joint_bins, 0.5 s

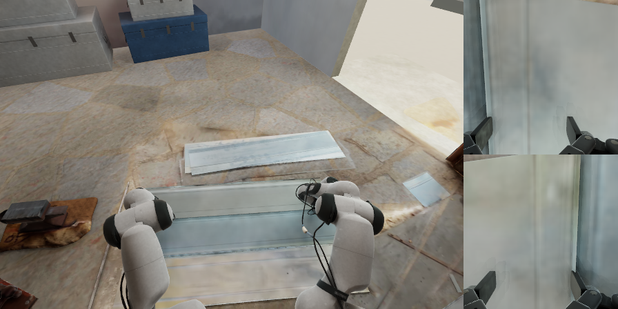R joints -22 64 2 -89 13 165 55, 663 -499 20, 22 0 -97, -97 -1 -22, 89. L joints 20 63 1 -93 -22 166 -51, 646 499 22, 22 0 -98, 98 2 22, 89. Camera -51 62 1292, 68 -4 -73, -6 -100 0

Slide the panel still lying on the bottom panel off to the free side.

131 140 125 154 125 114 134 255 121 136 133 147 131 117 119 255
